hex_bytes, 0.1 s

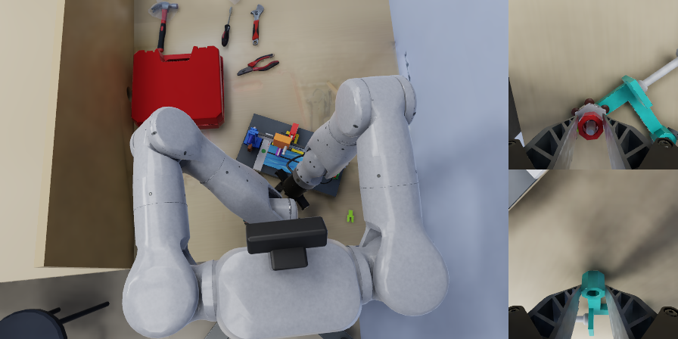R 78 1038 213, -43 84 -32, 58 -1 -82, 20. L 53 1023 134, -1 100 0, -1 0 100, 22. Camera 1057, 0 95 30, 100 0 0

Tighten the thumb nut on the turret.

800800800800800800FFF8068048047FB801A86CD7
